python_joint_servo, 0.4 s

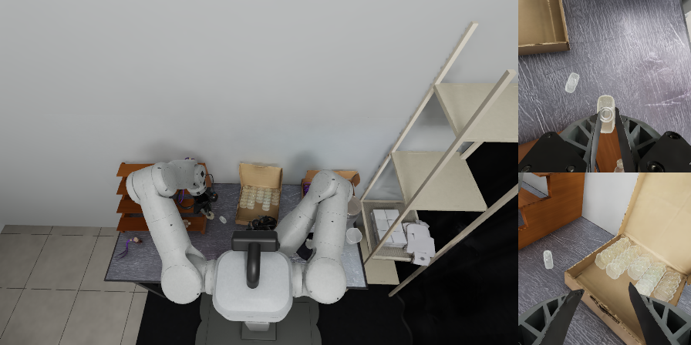R joints 13 -78 -52 -140 100 -27 -79, 313 23 166, 73 35 -59, 55 -81 20, 51. L joints -41 -70 87 -97 -68 -12 -48, 345 231 150, -25 -16 -95, -95 25 21, 15. Camera -170 -35 1308, 54 3 -84, 3 -100 -2
right.servo_j([0.232, -1.369, -0.910, -2.440, 1.750, -0.463, -1.376])
right.gripper.move(0.051)
left.servo_j([-0.710, -1.215, 1.518, -1.698, -1.183, -0.212, -0.844])
left.gripper.move(0.015)

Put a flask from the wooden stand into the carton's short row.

right.gripper.move(0.052)
left.servo_j([-0.403, -1.461, 1.196, -1.435, -1.483, 0.002, -0.571])
left.gripper.move(0.000)
